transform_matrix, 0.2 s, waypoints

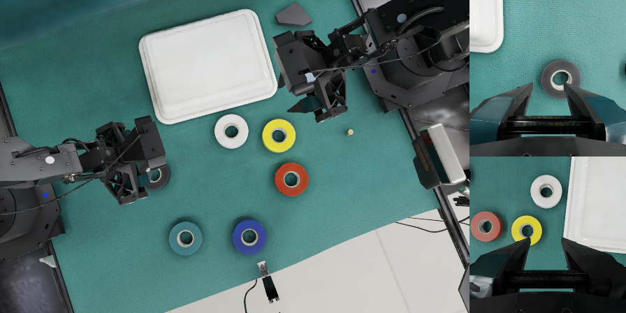R -3 -156 142, -1 51 -86, 100 0 -1, 44. L -12 157 61, -2 -28 -96, -100 2 2, 44. Camera -124 -6 719, 9 -3 -100, -36 -93 0
right matrix: 0.001 1.000 -0.011 -0.003 0.862 0.005 0.508 -0.156 0.508 -0.010 -0.862 0.142; gripper: 0.044
left matrix: -0.010 -1.000 -0.023 -0.012 -0.959 0.016 -0.281 0.157 0.282 0.020 -0.959 0.061; gripper: 0.044

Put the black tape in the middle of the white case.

right matrix: 0.003 1.000 -0.009 -0.001 0.865 0.002 0.502 -0.156 0.502 -0.009 -0.865 0.141
left matrix: -0.032 -0.999 -0.011 -0.006 -0.962 0.034 -0.272 0.157 0.272 0.002 -0.962 0.060
